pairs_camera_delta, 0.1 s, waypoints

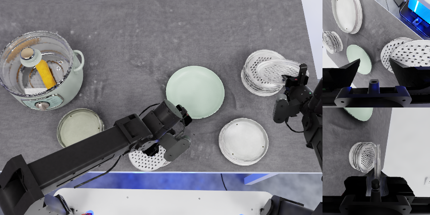R 373 -88 831, -12 -59 80, -10 -79 -60, 7. L 34 68 829, 39 5 92, -70 67 26, 87. Camera 884, -2 -37 -93

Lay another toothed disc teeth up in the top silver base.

R: position x=-2 y=-9 z=-26 rotation rx=-0.2 ry=-0.4 rz=-0.4 grip=-7 | L: position x=-7 y=-3 z=-20 rotation rx=+0.5 ry=+0.3 rz=-0.1 grip=+1
